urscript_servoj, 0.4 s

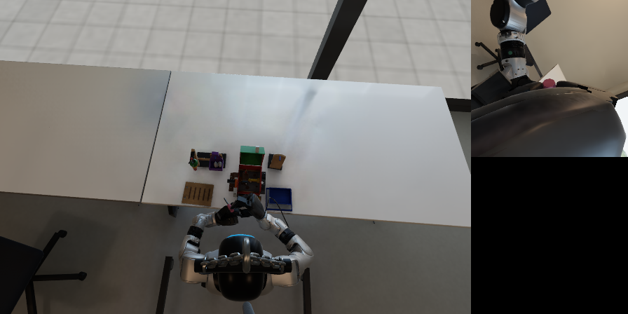R joints -18 -35 45 -1 -16 -38 -35, 215 33 198, -20 98 -5, 46 14 87, 15, tips -29 72 132, -27 91 124, -56 38 53. L joints -15 18 -20 23 -76 54 -58, 221 40 187, 21 -3 98, 46 -88 -12, 12, tips 28 73 126, 28 92 122, 58 42 50. Camera 26 15 1137, 40 1 -92, 3 -100 0
servoj([-0.3144, -0.6122, 0.7874, -0.0110, -0.2815, -0.6619, -0.6086]) # right
rq_move(216) # right
set_thumb([-0.029, 0.072, 0.132]) # right
set_index([-0.027, 0.091, 0.124]) # right
set_middle([-0.056, 0.038, 0.053]) # right
servoj([-0.2595, 0.3109, -0.3570, 0.4028, -1.3197, 0.9405, -1.0120]) # left
rq_move(223) # left
set_thumb([0.028, 0.073, 0.126]) # left
set_index([0.028, 0.092, 0.122]) # left
set_middle([0.058, 0.042, 0.050]) # left

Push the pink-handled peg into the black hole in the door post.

servoj([-0.3211, -0.6093, 0.7875, -0.0058, -0.2858, -0.6740, -0.6064]) # right
rq_move(255) # right
set_middle([-0.056, 0.039, 0.053]) # right
servoj([-0.2606, 0.3076, -0.3583, 0.4083, -1.3116, 0.9370, -1.0154]) # left
rq_move(177) # left
set_thumb([0.028, 0.070, 0.127]) # left
set_index([0.029, 0.094, 0.123]) # left
